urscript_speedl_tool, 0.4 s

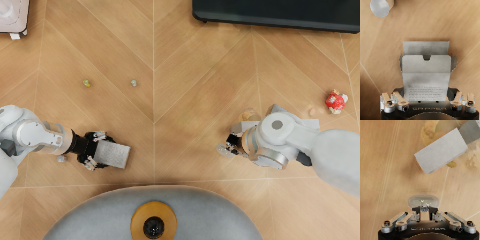R 243 699 64, 0 100 0, 87 0 -50, 14. L -141 756 51, 48 87 -11, 23 0 97, 74. Camera 776, 11 97 22, 99 -11 0

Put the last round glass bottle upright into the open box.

speedl(in_tool([-0.001, -0.001, 0.000, 0.00, 0.00, 0.00]), a=5) # right
rq_move(232) # right
speedl(in_tool([-0.017, -0.001, -0.028, 0.00, 0.10, -0.01]), a=5) # left
rq_move(79) # left
